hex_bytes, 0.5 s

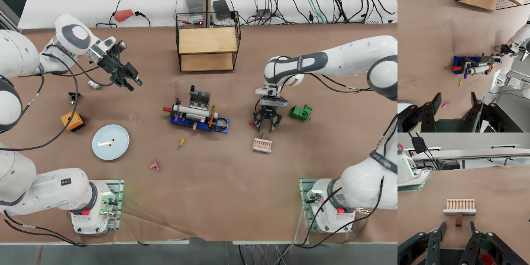R 304 1028 364, -16 50 -85, -98 1 19, 49. L -294 834 511, 61 70 -38, 76 -65 2, 60. Camera 1055, -2 94 33, 100 2 0

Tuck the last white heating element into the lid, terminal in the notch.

7FD80186280080080069E8007F880B7FA7F780847C
